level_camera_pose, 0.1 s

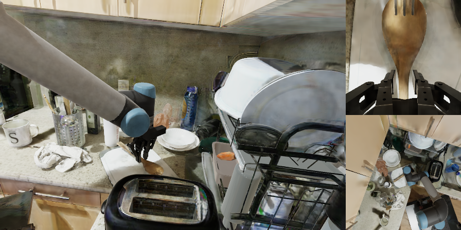R -81 454 603, 0 100 0, -69 -1 -73, 26. Camera 519, 4 39 92, 99 -10 0
R480614401500600500431499427026

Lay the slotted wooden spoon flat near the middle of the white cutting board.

R479618405500600500417500444000
